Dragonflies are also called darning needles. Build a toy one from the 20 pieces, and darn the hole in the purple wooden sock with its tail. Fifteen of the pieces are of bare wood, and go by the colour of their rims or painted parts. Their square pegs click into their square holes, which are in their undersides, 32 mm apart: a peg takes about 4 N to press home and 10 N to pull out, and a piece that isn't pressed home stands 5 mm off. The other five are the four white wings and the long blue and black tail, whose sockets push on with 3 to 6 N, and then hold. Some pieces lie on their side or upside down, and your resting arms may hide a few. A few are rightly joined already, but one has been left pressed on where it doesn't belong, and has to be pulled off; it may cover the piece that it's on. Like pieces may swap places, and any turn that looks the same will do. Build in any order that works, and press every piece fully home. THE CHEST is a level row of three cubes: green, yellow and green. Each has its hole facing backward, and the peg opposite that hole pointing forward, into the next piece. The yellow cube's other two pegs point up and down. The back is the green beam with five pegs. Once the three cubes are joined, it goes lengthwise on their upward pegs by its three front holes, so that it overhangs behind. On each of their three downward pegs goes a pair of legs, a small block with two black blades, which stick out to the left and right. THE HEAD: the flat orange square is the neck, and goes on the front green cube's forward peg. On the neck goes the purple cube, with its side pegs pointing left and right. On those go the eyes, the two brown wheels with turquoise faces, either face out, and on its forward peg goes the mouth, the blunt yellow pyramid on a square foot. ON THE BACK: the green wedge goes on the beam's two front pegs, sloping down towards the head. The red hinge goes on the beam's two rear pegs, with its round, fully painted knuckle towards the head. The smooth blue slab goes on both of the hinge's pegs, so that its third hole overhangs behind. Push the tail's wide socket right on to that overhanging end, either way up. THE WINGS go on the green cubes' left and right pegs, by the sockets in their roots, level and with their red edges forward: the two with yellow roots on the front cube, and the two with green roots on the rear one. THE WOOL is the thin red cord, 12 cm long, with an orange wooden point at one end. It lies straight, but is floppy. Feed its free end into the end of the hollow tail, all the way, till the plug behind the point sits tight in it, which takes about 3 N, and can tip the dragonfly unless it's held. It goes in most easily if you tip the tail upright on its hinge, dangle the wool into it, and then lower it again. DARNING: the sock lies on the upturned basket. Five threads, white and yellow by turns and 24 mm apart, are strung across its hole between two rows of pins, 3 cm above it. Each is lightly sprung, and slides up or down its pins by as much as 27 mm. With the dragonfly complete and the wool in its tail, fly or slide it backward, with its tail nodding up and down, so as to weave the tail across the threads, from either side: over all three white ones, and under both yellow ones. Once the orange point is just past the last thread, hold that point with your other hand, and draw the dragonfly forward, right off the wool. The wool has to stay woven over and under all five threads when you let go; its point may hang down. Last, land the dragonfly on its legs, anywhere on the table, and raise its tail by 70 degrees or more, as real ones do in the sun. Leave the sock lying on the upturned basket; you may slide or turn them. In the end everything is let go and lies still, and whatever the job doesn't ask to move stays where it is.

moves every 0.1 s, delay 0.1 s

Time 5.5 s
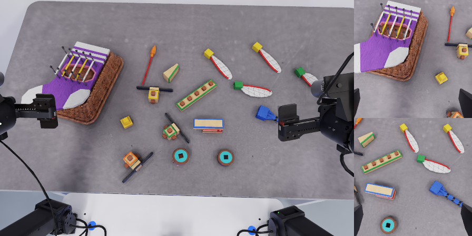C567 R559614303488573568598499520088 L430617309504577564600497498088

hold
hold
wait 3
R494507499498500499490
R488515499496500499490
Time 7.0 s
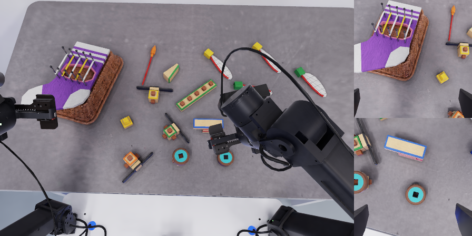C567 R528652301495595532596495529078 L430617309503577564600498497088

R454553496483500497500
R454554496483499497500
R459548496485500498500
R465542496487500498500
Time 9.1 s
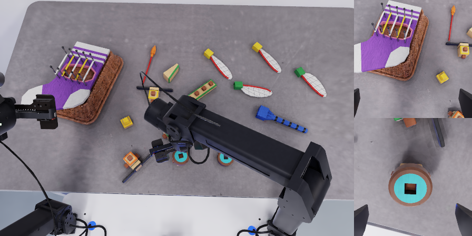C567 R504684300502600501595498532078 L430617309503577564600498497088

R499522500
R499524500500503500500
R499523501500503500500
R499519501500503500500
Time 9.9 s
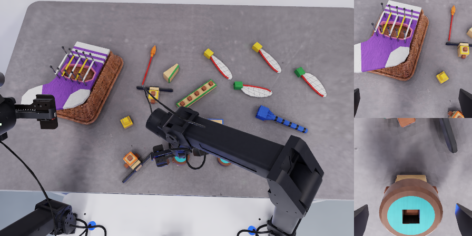C567 R503696300502600500596498527070 L430617309503577564600498497088

R501501500500501500460
R501501500500500500473
R501500500500500500485
R501500500500500500485
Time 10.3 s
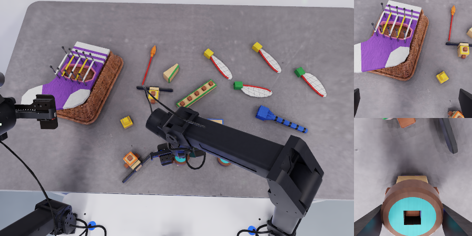C567 R503696300502600500596498527051 L430617309503577564600498497088

R501500500500500500485
R501498500
R501496500
R500490500
R500484501
R501478500
R502476499
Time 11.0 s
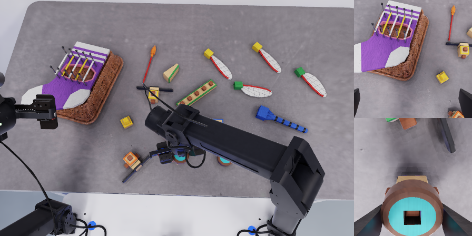C567 R503691300502600500596498527051 L430617309503577564600498497088

R502485499
R502494499
R501499499
hold
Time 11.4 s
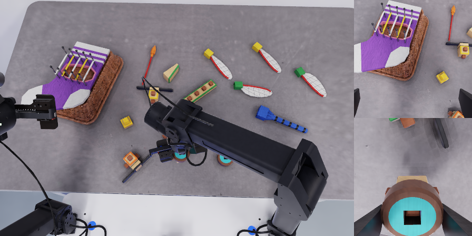C567 R503687300502600500596498527051 L430617309503577564600498497088

hold
R500497500503498501490 L504502501501502496460
R500494501505495503490 L508503501501503493460
R500491504510490507490 L518504502502506486472
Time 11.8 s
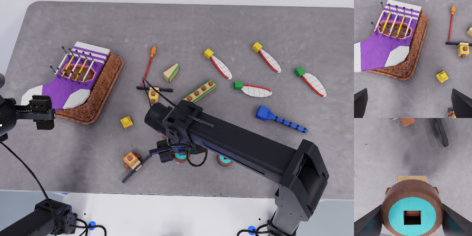C567 R503687299501600501596499528051 L431618308506577564600495497055

R499489507514487510490 L524506503502508481491
R497486508518483512490 L531508504503511476500
R496483509520481514490 L534508506504512473500
R495482510521480515490 L537507507505513471500
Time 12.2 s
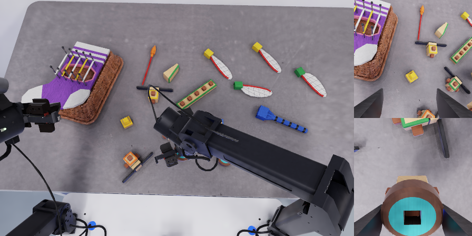C567 R504682300485597518589505546051 L440623309533571563594468486047

R494481511521480515490 L538506508505513470500
R494481511521480515490 L539508508504515471500
R494480511521480516490 L538509508503516472500
R493479509521480517490 L537511505502518474500
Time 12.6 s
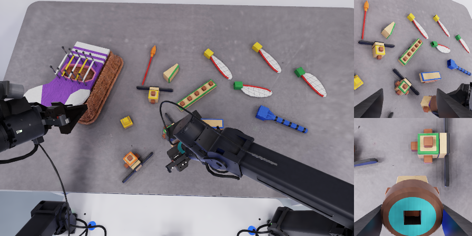C567 R505677302459584536572506569051 L455630311569550553570435470047

R492478508521480517490 L537513503502519475500
R492477508522479517490 L536516499502521476500
R492477508522479516490 L536518497501523477500
R492476507522479517490 L535520495501525479500
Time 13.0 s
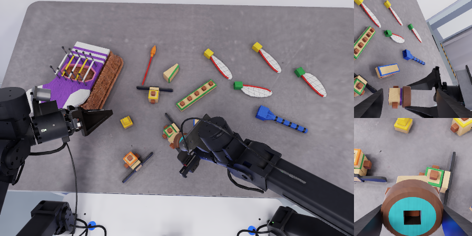C567 R505672305436564541553499585051 L468641311591527531539418458047

R493475505522479517490 L534522494501526481500
R493473504523478517490 L531519496501523484500
R493473504523478517490 L527515499502520485500
R494473503523478517490 L523509499503515488500
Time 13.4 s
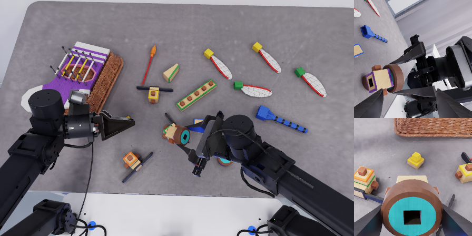C567 R504666307416541536532485593051 L479652310599509504510411455047

R495473502523479517490 L521505497503512491500
R496473501523479517490 L516499497503508494500
R496474500523479517490 L512498498501504497500
R497476499521480516490 L506497499
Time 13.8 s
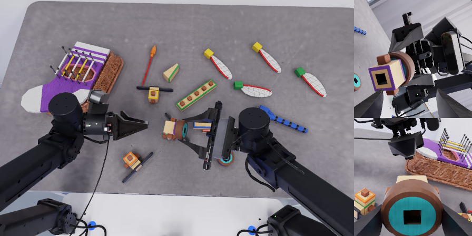C567 R504660309404516521514467593051 L484653309600503496500412453047

R498479498519483514490 L502498500
R500482498516487511490
R500485498513490508490
R500489498509492506490
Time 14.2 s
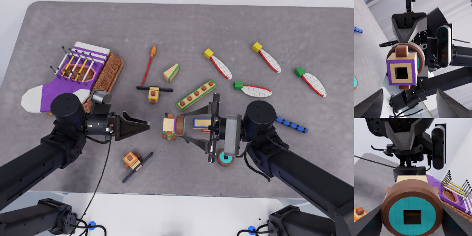C567 R503656310400503508506454589051 L485653309600503495500412453047

R500492498507495504490
R501494498504497503490
R501496499502498502490
R501497499
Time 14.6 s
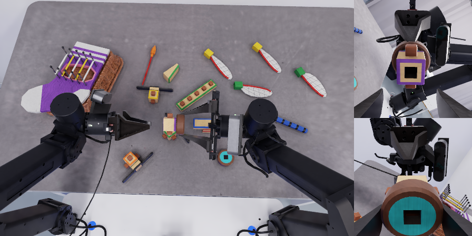C567 R503654310400499504504450586051 L485652309600502495500412453047

R500497498
R500497499
R500497499
R500498499
R500498499
R500498499
R500498498
R500498498
R500497499
R500498498
R501498498
R501498499
R500498498
R500498498
R500498498
R500498498
R500498499
R500498499
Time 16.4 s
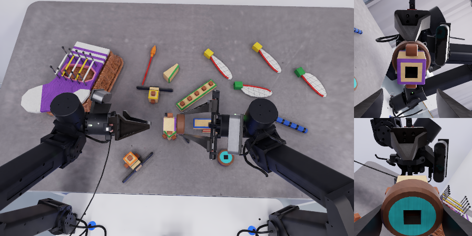C567 R503654310400499504504449586051 L485652309600502495500412453047

hold
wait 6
L504500500
L508500499
L514500498501500500500
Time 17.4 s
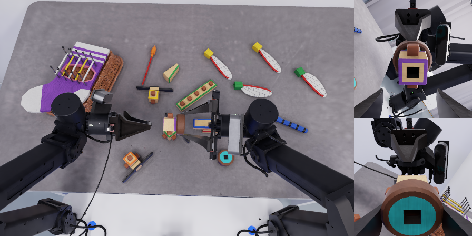C567 R503654309400499503503449586051 L487652309600502495500412453047

L518499498
L516499500
L512500501
L511500501
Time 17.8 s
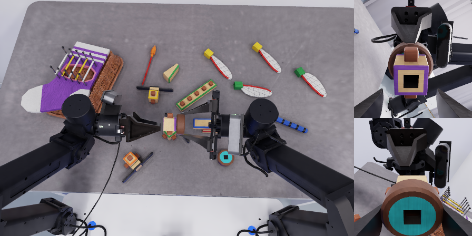C567 R503654309400499503503449586051 L492652308600503494500412452047

L511500500
L510500501
L509500501
L506499501
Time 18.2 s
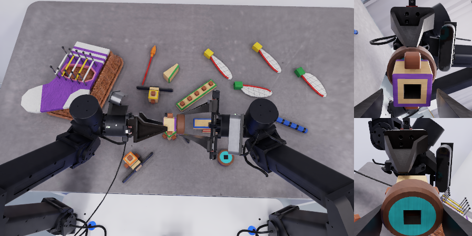C567 R503654309400499503503449586051 L496652308600503495500412452047

L505500500
L506500500
L508500500
L505500501
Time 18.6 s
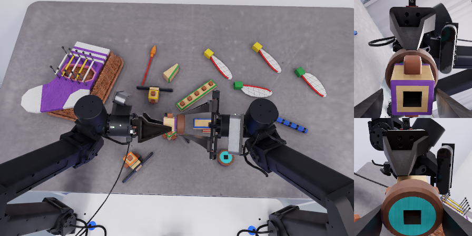C567 R503654309400499503503449586051 L499652308600503495500412452047

L502500501
hold
L500500500501500500469
L500500500501500500469
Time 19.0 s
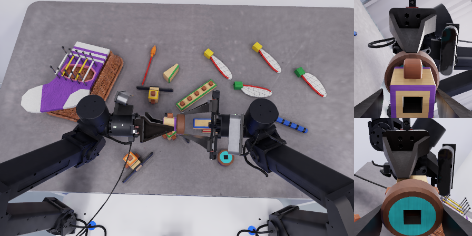C567 R503654309400499503503449586051 L499652308600503495500412452033

L500500500500500500482
L500501501500500500486
L500501500500500500486
L500501500500500501486
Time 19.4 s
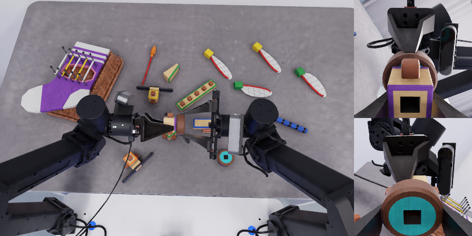C567 R503654310400499503504449586051 L499652308600503494500412452031

hold
hold
hold
hold
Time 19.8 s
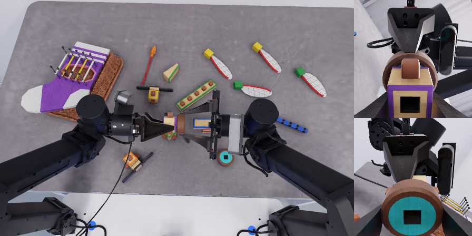C567 R503654310400499503504449586051 L499652308600503494500413451031

R502501500500501499490 L498501501
R503501501 L497501503500499500490
R504502502 L496502504
R506502503 L494502504500498500490
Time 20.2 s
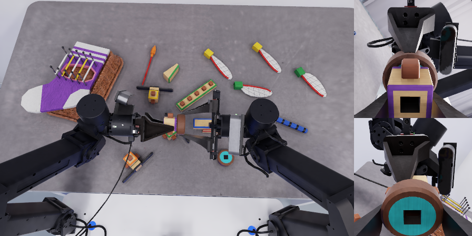C567 R504654309400499503503449586051 L499652308600503493499413451031

R508502504500502500490 L492502505
R510502505 L490502506500497500490
R511502506500503500490 L488501508500496500490
R508501503 L492500505500497500490
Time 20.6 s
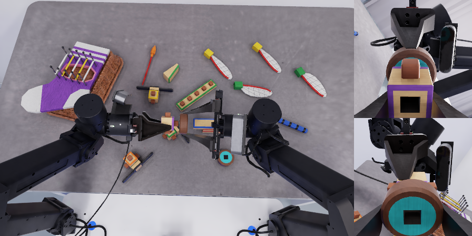C567 R506653310400499505505448585051 L496653310600503498502412452031

R505502502 L496498500
R503502502 L498499500
R502502500 L499499497
R502502499499500500490 L499499495501502500490
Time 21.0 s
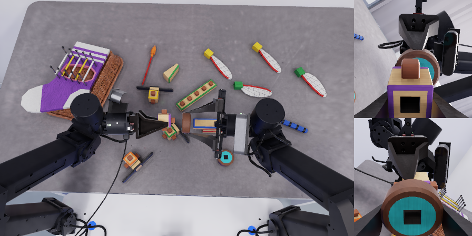C567 R507653310400499505505448585051 L496653310600504499503412452031

R502502498 L499498494501503499490
R502502498499499500490 L499498493501504499490
R502502500 L499498495501503499490
R502502501 L499498497
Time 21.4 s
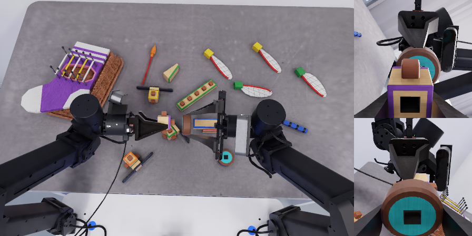C567 R507653309400498502503448585051 L495653309600503496501412452031

R501503502 L499498499
R501503503 L499498499
R501503503 L499498499
R501503503 L499498499
R501502502 L499498499
R501502502 L499498499
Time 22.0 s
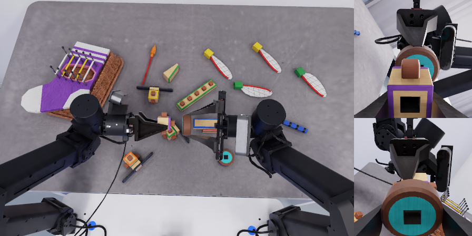C567 R507653309400498502503448585051 L495652308600503495500412452031

R501502502
R501502502
R501502502
R501502502
R501502502
R501502502
R501502501
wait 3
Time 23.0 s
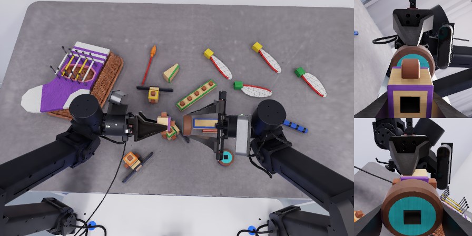C567 R507654309400499503503448586051 L495652308600503495500413451031

hold
L497502498502502504490
L494505495504503507490
R498503501503500499490 L489509491508506513490
R496505500507500499490 L485514489510508517490
R491510499515499498490 L481519486513510522490
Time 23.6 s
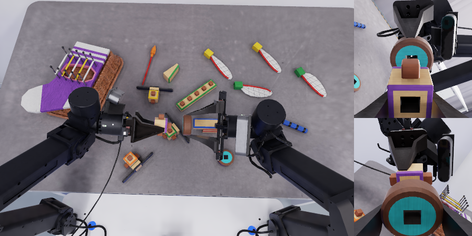C567 R507655309400500503503445583051 L491653306597520489510420441031

R488513499520498498490 L479524484515511525490
R486517499525497497490 L478526484517512527490
R485518498529497497490 L479527485517512527490
R484519498531496497490 L480525488517513527490
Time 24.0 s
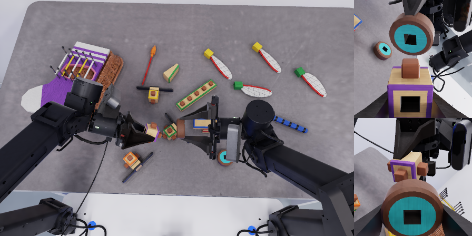C567 R502661309400503501498426567051 L485660302586549485523437426031

R483519498532496497490 L481524491516514527490
R483519498532496497490 L482523495516514526490
R484519499532497497490 L482523498515514526490
R484520499531497497490 L484522503516514526490
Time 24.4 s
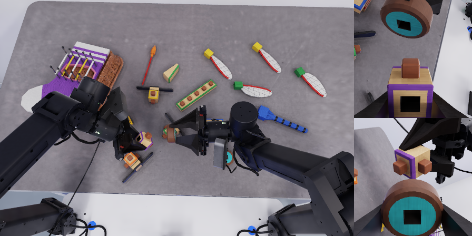C567 R495670309400510499490405530051 L478670301560579488525467409031

R483519498531496497490 L485522506516514526490
R485516498528496498490 L487521509517513525490
R487514499525497498490 L488522511517513525490
R490510499520498499490 L490520511516511522490
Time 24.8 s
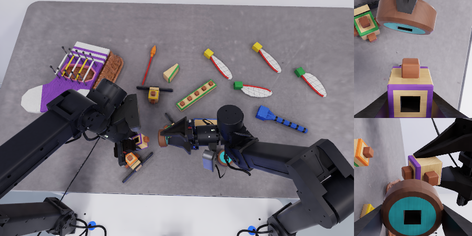C567 R490677309401515499485401499051 L474678304531595500514495401031

R492507499517498499490 L492517510514509519490
R494505499512498500490 L496513508511507515490
R495503499508498500490 L499510506508506513490
R497501499505499500490 L504505503504504508490
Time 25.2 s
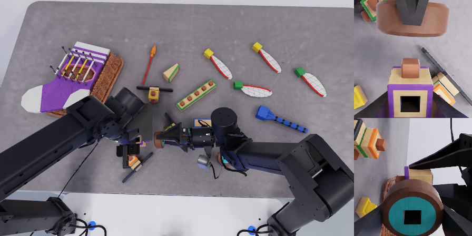C567 R489679309401516499484402487051 L473682307516598511505511401031

R498499499503499500490 L508501501502502504490
R499499499 L505500500
R499499498
R499499498
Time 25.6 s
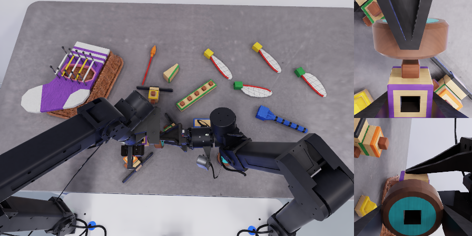C567 R489679309401517500484402485051 L476683308513598513502513401031

R499499498 L499501499
R499499498
R499499498
R499499498 L499501498
R499499498 L499501498
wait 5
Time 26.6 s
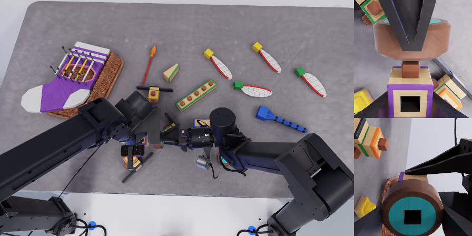C567 R488679309401516499484402485051 L475683307513598513502513401031

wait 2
L503501499498499499490
L505502498496498498490
L505501498497499498490
L503500498
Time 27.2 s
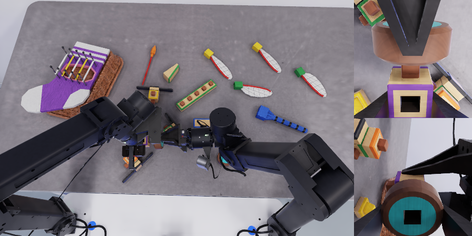C567 R488679309401516499484402485051 L476684307513599510504510401031

hold
hold
hold
hold
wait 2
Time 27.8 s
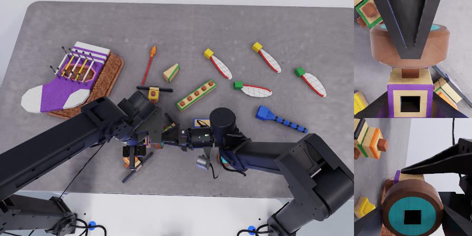C567 R488679309401516499484402485051 L476684307513599510504510401031

hold
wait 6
L501498501
L502497502502500500490
L501497501
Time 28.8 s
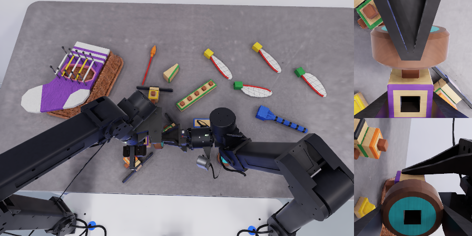C567 R488679309401516499484402485051 L477683307514598510504510401031

hold
L500499502
L502499502
L502500502
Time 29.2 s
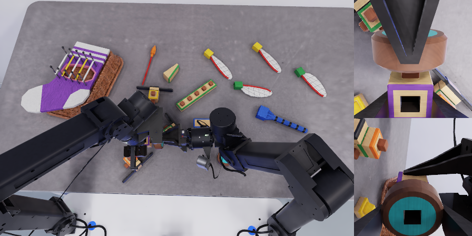C567 R488679309401516499484402484051 L478682307514598511504511401031

L502501501
L504500501
L505499502501500499490
L503500502
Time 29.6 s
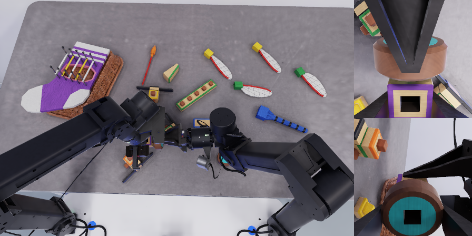C567 R488679309401516499484402484051 L479682307515598511504511401031

L502500502
L502500501
L502500501
L502500502
L502500502
L502500502
L502500502
L502500502
L502500501
L502500501
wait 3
R499500499 L505499501
L509497501
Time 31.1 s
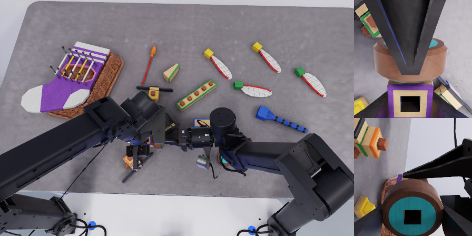C567 R488679309401516499484402485051 L479682307514598512504512401031

R498499498 L511496501
R498499497 L513495501500501495490
R497499497500498501490 L515494502500502493490
R497499497 L514494502500501493490
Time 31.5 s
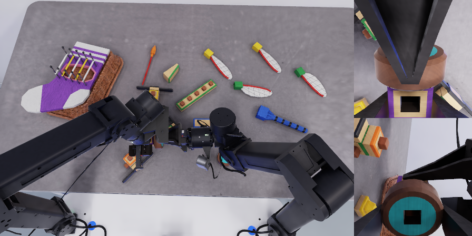C567 R488679309401516500484403485051 L480682307513598512504512401031

R497499496 L518493502501502491490
R496498495 L522491502501502490490
R496498495 L523491502501502489490
R496498496 L526489502501503488490
R496498495 L530488503501503486490
R496498495500497501490 L530488503501504485490
R495499494 L534486503502504484490
R495498493500497501490 L537484503502504482490
R495498493500497501490 L538484503502505482490
R494498493500497501490 L541482503502505480490
R493498492500496501490 L545480503502506478490
R493498492500496501490 L546480503502506478490
R493498491500496501490 L549478504503506476490
R492498491500496501490 L553476504503507475490
R492498491500496501490 L553476504503507474490
R500500500500500500490 L500500500500500500490
hold
L503498501
R498500498 L503498501
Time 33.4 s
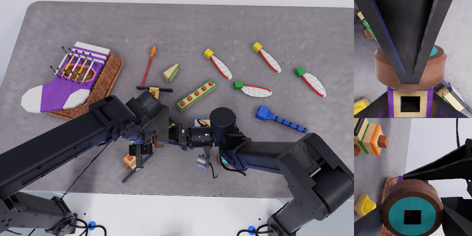C567 R489679310401516500484403484051 L480682308513598512504512401031

R498500498 L503498501501500499515
R499500498 L503498501501500499515
L502498501500500499511
L497501499
